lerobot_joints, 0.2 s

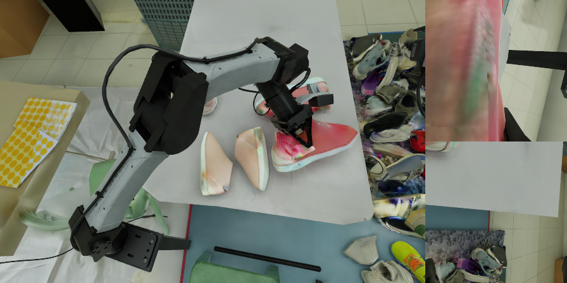R joints -8 130 102 -23 -38 -108, 571 -284 195, 57 55 -62, 65 16 74, 95. L joints -34 151 126 -66 52 13, 330 -78 122, -46 -64 -61, -50 -38 78, 10. Camera 63 8 630, 39 25 -89, 26 -95 -15
{"right_j1.pos": -7.9, "right_j2.pos": 130.5, "right_j3.pos": 101.7, "right_j4.pos": -23.1, "right_j5.pos": -38.4, "right_j6.pos": -108.3, "right_grip.pos": 97, "left_j1.pos": -34.4, "left_j2.pos": 150.9, "left_j3.pos": 125.5, "left_j4.pos": -66.4, "left_j5.pos": 52.4, "left_j6.pos": 12.7, "left_grip.pos": 10}

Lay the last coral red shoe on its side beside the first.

{"right_j1.pos": -7.9, "right_j2.pos": 130.5, "right_j3.pos": 101.7, "right_j4.pos": -23.1, "right_j5.pos": -38.4, "right_j6.pos": -108.3, "right_grip.pos": 98, "left_j1.pos": -35.3, "left_j2.pos": 155.6, "left_j3.pos": 128.0, "left_j4.pos": -67.8, "left_j5.pos": 63.8, "left_j6.pos": 21.2, "left_grip.pos": 0}
